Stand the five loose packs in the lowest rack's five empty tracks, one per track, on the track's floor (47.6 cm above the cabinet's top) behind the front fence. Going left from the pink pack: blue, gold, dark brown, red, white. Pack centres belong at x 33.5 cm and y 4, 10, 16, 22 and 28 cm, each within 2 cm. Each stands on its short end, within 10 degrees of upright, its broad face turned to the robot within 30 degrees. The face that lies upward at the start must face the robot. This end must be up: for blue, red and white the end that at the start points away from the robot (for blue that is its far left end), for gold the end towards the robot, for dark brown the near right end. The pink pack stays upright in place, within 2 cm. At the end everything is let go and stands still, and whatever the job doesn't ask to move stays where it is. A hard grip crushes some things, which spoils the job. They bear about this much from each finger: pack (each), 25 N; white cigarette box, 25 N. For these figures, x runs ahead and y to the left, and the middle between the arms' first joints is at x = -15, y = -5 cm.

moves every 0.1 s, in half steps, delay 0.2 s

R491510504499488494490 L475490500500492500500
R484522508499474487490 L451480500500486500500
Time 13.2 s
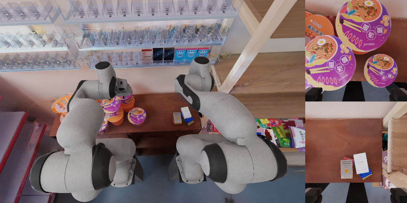C559 R560701385500600500600500502078e563615270 L444702380501600500600499507079e449615266

R470536515499462479500 L414470498500478502500
R467542519500456475500 L401468495500474502500
R464546520501452469500 L383470488500470502500
R464548522501450469500 L376472485500466500500
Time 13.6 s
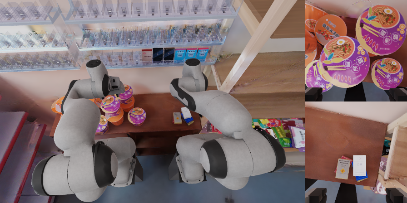C559 R555706386511599500596490524067e563613275 L432698380501600500598499520079e450615266

R461560526502452476500 L373480480498466501500
R460570527500454482500 L374484478498468501500
R471584528501462496500 L377488474498468501500
R479590528500470510500 L374488470500466500500
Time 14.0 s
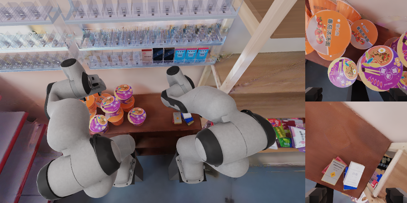C559 R547718391528596508577472557067e560610287 L406693376500600500590500544079e452614268

R495592530497482522500 L377494462500466500500
R501592531493490527500 L378496458500468500500
R514584534485508527500 L379500454498468500500
R528578536477522525500 L380500451498468501500
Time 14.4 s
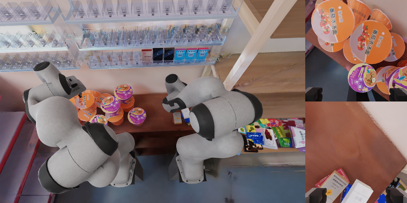C559 R543736396518598511567479571067e558609307 L380691368500600501576499565079e451612275

R548550522475536517500 L382502445500468502500
R559530504477548509500 L386504442500468500500
R563498470491550502500 L391508432500468500500
R555486450504548501500 L393510433500468500500
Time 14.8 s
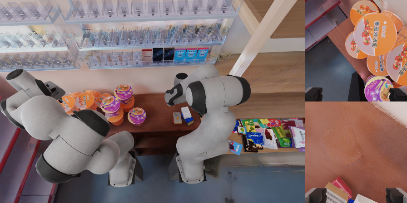C559 R551751400504600494583500556067e559613326 L355691357500600500557500582079e446610283

R544484437512538501500 L412510438500474500500
R537490441514530501500 L425508443500478498500
R523506466510518500500 L450504459500484500500
R511518478506510501500 L462504468500488500500
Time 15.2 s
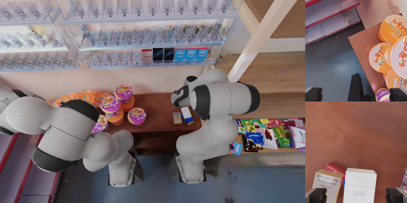C559 R562749391501600496596501527067e562611318 L334693342500600500538500593079e439610291

R503514495 L484502488
R502506500 L493502496
hold
hold
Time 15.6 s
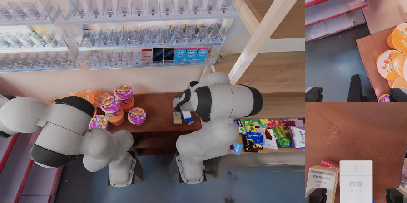C559 R564751386500600500598500520067e563610316 L328694336500600500531500595079e436610293

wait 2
R500514500
R498530500
R500544500
R500546502
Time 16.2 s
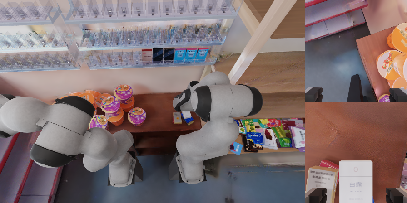C559 R564752386500600500598500520067e563611318 L328694336500600500531500595079e436610294

R500538502
R500534502
R500524502
R500514502
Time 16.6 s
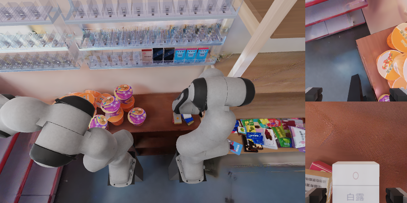C559 R564761386500600500598500520067e563614329 L328694337500600500531500595079e436610294

R498504501
hold
hold
hold
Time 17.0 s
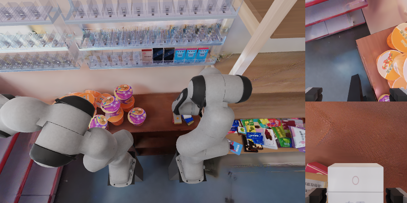C559 R564763386500600500598500520067e563615332 L328694337500600500531500595079e436610294

hold
R500502500500500500495
R500502500500500500495
R500500500500500500495
R500500500500500500495
R500500500500500500495
R500500500500500500495
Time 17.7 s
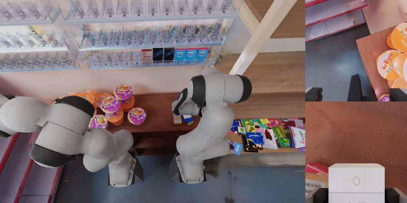C559 R564763386500600500598500520057e563615333 L328694337500600500531500595079e436610294

R500500500500500500495
R500500500500500500495
R500478500
R500456500
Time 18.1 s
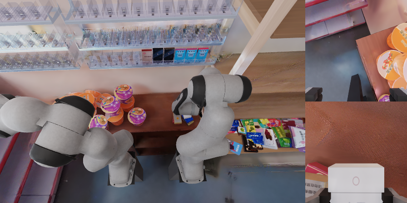C559 R564763386500600500598500520049e563615332 L328694337500600500531500595079e436610294

R490430508499498485500
R483422512499496471500
R465414525500494449500
R457406533504494439500
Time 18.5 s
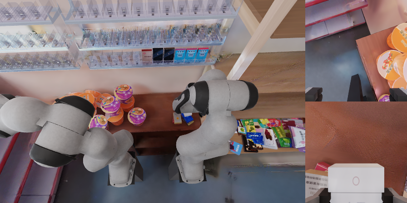C559 R563754388505600500598495522049e562611321 L328694337500600500531500595079e436610294

R443404533512494443500
R438406526516492450500
R440398516526492461500
R438394510534490469500
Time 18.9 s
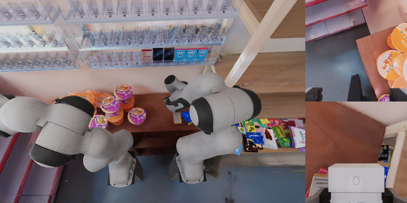C559 R553734394542590507587457525049e559609307 L328694337500600500531500595079e436610294

R435396499541488483500
R435400495546490490500
R431404489546488497500
R429406487548488499500
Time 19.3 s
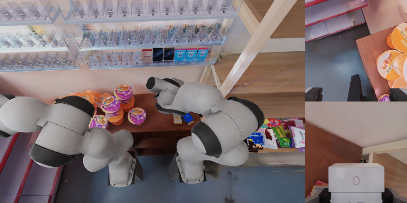C559 R538712396556576533575436517049e558610291 L328694337500600500531500595079e436610294

R421410485547490501500
R419414487545492501500
R408422488543494500500
R401424491541494500500
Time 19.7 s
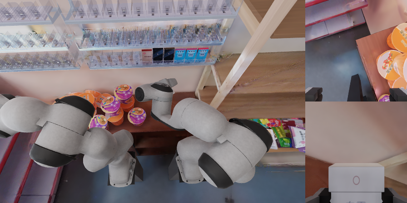C559 R522692394552559562575433500049e559613275 L328694337500600500531500595079e436610294

R397428494537496499500
R394432497535498500500
R389438500532498504500
R385440499530498503500
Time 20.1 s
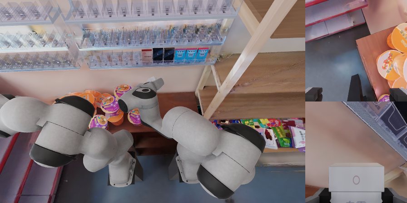C559 R501676392549538579575436484049e555615272 L328694337500600500531500595079e436610294

R385440499528494505500
R384438503527492509500
R388438506524486512500e477490571
R386438503523484514500e481490580
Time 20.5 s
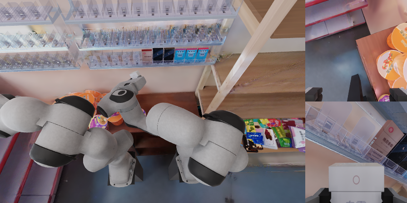C559 R476663391544522587579444474049e547613282 L328694337500600500531500595079e436610294

R388438506522478518500
R389438510522476522500
R391444519521472526500
R392450523519470531500
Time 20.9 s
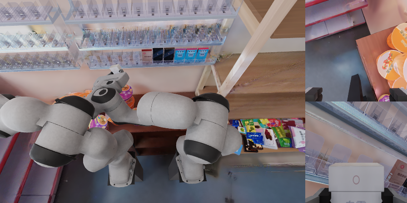C559 R452650392529511595588459478049e543611297 L328694337500600500531500595079e436610294

R405462528517470533500
R413472526513472532500
R431482522509478529500
R445488524507482524500
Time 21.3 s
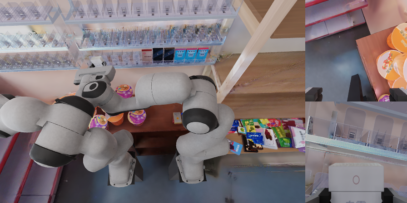C559 R430640397506502600598483495049e542613318 L328694337500600500531500595079e436610294

R465494518504488517500
R475498508502492511500
R489500502
R496500499
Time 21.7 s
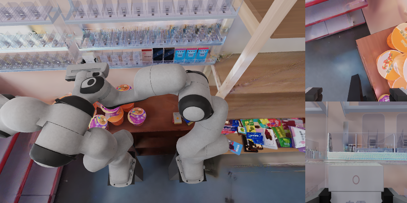C559 R420638401494499600600499506049e540617328 L328694337500600500531500595079e436610294

hold
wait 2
R499500522
R501502546
R499502564
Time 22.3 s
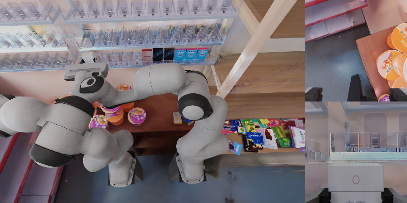C559 R420638401493498600600500507049e539617330 L328694337500600500531500595079e436610294

R496502561
R492498550500500502500
R491500545
R494500532501500504500
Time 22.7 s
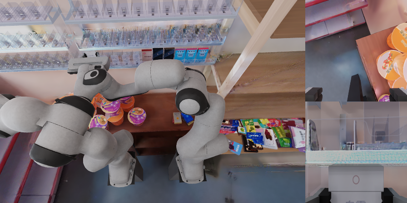C559 R420638413493498600600501507049e539620335 L328694337500600500531500595079e436610294

R499500520501500506500
R501502504e504508517
R500504500e506508518
R504506501
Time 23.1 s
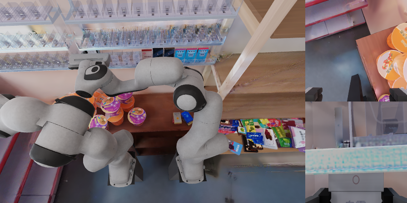C559 R419638419494498600600504506049e538622339 L328694337500600500531500595079e436610294

R506506501
R505504497
R506506499
R504510499500500498500e507506514
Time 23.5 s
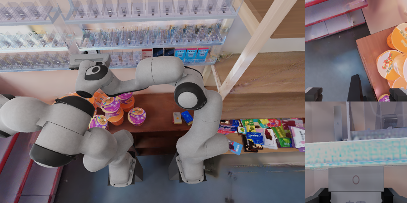C559 R420639419494498600600504506049e539623342 L328694337500600500531500595079e436610294

R502514500501502494500e504510519
R500522502500502492500
R498526501500502492500
R498518500
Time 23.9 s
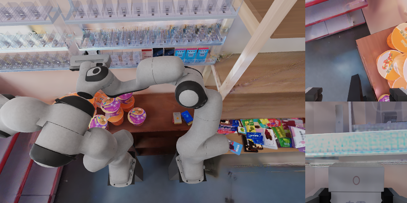C559 R420641419493498600600502507049e539624343 L328694337500600500531500595079e436610294

R500514500
R500508500
R500504500e505512520
Re506510518
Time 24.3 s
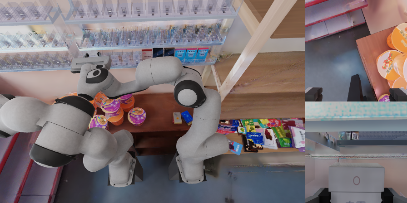C559 R419644419494498600600499506049e539625345 L328694337500600500531500595079e436610294

hold
hold
hold
hold
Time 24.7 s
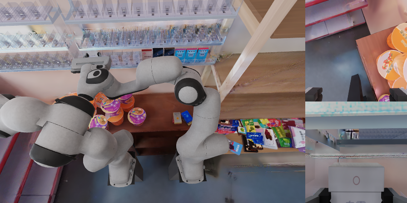C559 R419645419494498600600499506049e539627347 L328694337500600500531500595079e436610294

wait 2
R500502500500500500515
R500502500500500500515
R500500500500500500508
hold
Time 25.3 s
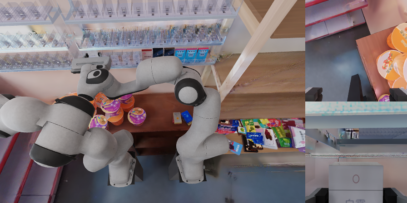C559 R419645419494498600600499506061e539626346 L328694337500600500531500595079e436610294

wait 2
R501498478
R501496455
R515494430500506492500
R527492420500512484500
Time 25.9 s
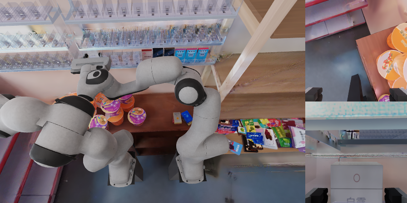C559 R419645417494498600600499506064e539626345 L328694337500600500531500595079e436610294

R555492435496522464500
R575494452494530447500
R588496470491536444500
R583500471490536446500
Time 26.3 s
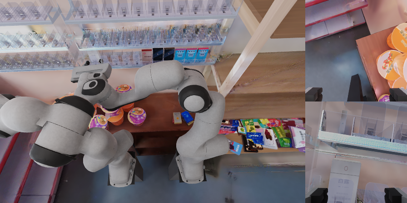C559 R427643402505499600598479495064e541620336 L328694337500600500531500595079e436610294

R587502474488536448500
R590504476486536449500
R599510481483540453500
R601516481480542454500e501486443
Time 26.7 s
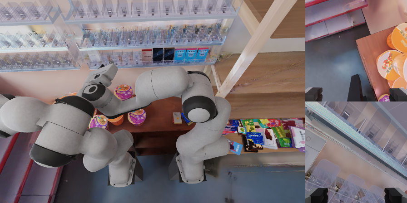C559 R448643396535499594573437472064e542615324 L328694337500600500531500595079e436610294

R608526487477542459500e500488440
R614532488477542466500
R617542491476542472500
R616548495475540475500
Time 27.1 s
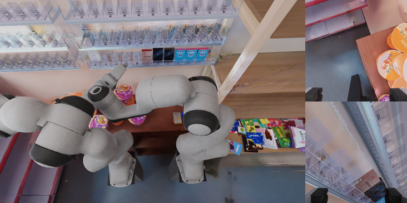C559 R468647393560498580543416467064e543612314 L328694337500600500531500595079e436610294

R618552498474534479500
R616556497473528483500
R616562495470522489500
R614568495465516493500
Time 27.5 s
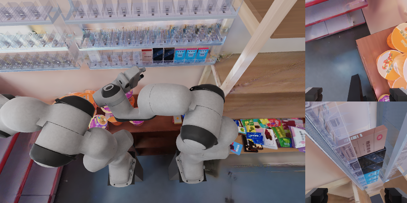C559 R493657393580500561518405475064e542611302 L328694337500600500531500595079e436610294

R610572496461510501500
R609574491458506504500
R599580489454506510500
R595586490451508515500
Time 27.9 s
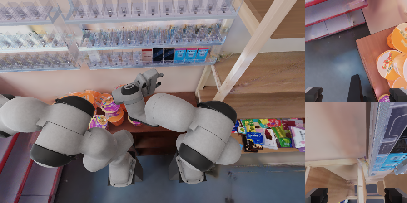C559 R518672392586512549513401501064e543612288 L328694337500600500531500595079e436610294

R580594491448514518500
R570596490448520520500
R552604488450528521500
R544608488451534523500
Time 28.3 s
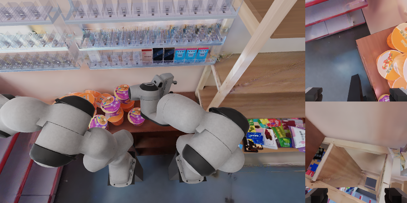C559 R537691389587536532525410535064e548612286 L328694337500600500531500595079e436610294

R530612485460538527500
R524612479470542532500
R513608470488540542500
R510604465500538549500
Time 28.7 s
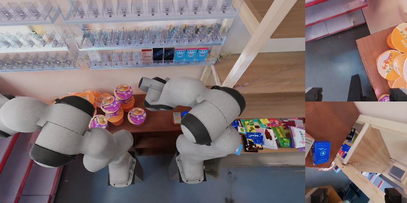C559 R546715385582558494552432551064e550610305 L328694337500600500531500595079e436610294

R509590461514532555500
R508582459520530554500
R505574462524528555500
R503572462523528557500
